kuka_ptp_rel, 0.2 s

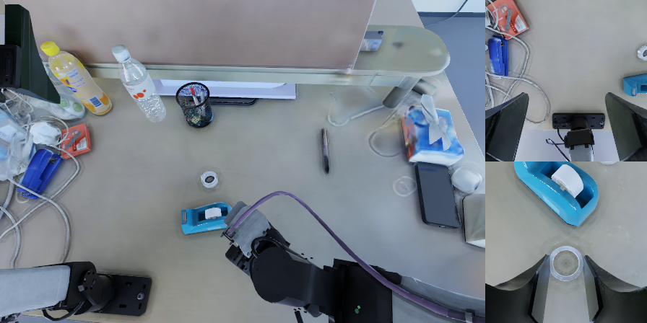R joints 79 78 29 12 20 13, 116 14 55, 48 67 -57, 82 -57 2, 38. L joints 11 86 110 -87 5 9, 276 355 295, 45 0 -90, 1 -100 1, 87. Camera 54 2 543, 45 5 -89, 7 -100 -3

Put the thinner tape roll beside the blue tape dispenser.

R: PTP_REL {A1 0.01, A2 4.30, A3 -0.49, A4 4.67, A5 -0.28, A6 -0.44}
R: GRIP(0.0)
